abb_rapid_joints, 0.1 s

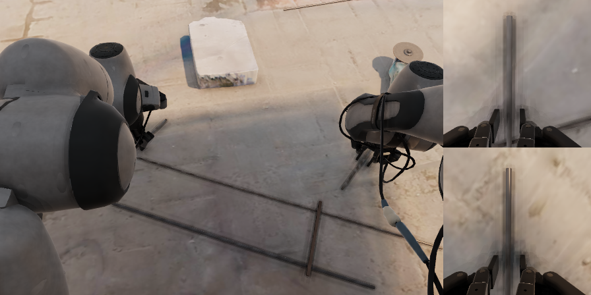R joints -7 35 -3 -112 1 146 26, 600 -338 17, -2 -1 -100, -59 -80 2, 31. L joints 1 37 7 -109 -4 143 42, 614 320 14, -3 1 -100, -54 -84 1, 29. Camera 105 44 848, 52 3 -85, 6 -100 0
T_ROB_R: MoveAbsJ [-7.1,34.8,-2.5,-112.4,1.4,146.2,25.5], vmax, fine, tool0;
T_ROB_R: g_MoveTo 30.7;
T_ROB_L: MoveAbsJ [1.3,37.3,6.5,-108.5,-4.4,143.5,42.4], vmax, fine, tool0;
T_ROB_L: g_MoveTo 29.0;

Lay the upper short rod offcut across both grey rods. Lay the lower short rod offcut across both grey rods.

T_ROB_R: MoveAbsJ [-7.3,35.0,-2.2,-112.9,2.1,147.6,25.1], vmax, fine, tool0;
T_ROB_R: g_MoveTo 30.5;
T_ROB_L: MoveAbsJ [1.5,37.4,6.3,-108.2,-4.7,143.4,42.6], vmax, fine, tool0;
T_ROB_L: g_MoveTo 29.6;
